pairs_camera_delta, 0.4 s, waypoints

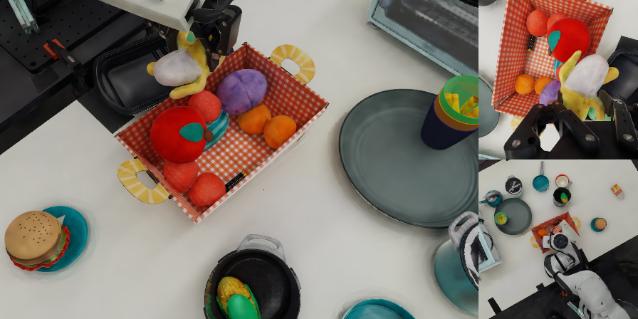R -62 -143 524, 2 49 87, -88 -41 25, 59. Camera 563, 1 -47 -88

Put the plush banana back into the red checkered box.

position x=+50 y=+46 z=-23 rotation rx=+1.2 ry=-3.3 rz=-2.2 grip=-39
